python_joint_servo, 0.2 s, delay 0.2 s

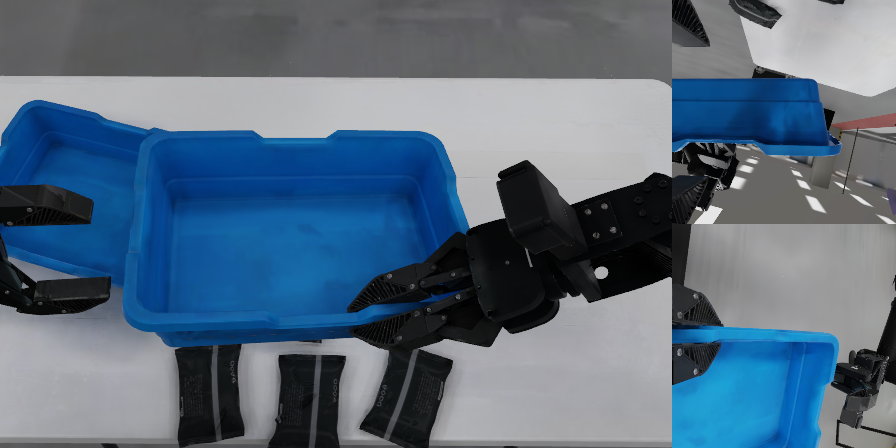R joints -39 -66 39 -131 -49 32 54, 317 -38 308, -15 83 -53, 99 16 -2, 15. L joints -30 71 -40 -82 161 75 2, 378 196 294, 17 -97 -15, 27 -10 96, 107. Camera 129 -21 845, 46 2 -89, 5 -100 0
right.servo_j([-0.679, -1.160, 0.684, -2.292, -0.856, 0.558, 0.948])
right.gripper.move(0.015)
left.servo_j([-0.520, 1.231, -0.703, -1.439, 2.809, 1.310, 0.039])
left.gripper.move(0.107)

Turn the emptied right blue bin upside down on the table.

right.gripper.move(0.000)
left.servo_j([-0.564, 1.155, -0.737, -1.451, 2.829, 1.259, 0.108])
